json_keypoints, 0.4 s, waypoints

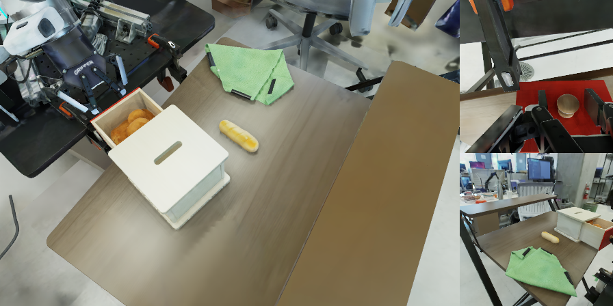R 390 -61 56, 50 -3 -87, 5 100 -1, 45. Camera 803 -166 558, -30 34 -89, 75 67 0
{"arm": {"points": [330.0, -57.4, 159.9, 388.6, -93.3, 56.3, 391.6, -28.7, 55.8]}}

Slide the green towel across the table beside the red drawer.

{"arm": {"points": [306.7, -30.8, 181.3, 365.5, -66.4, 77.8, 369.2, -2.5, 77.7]}}
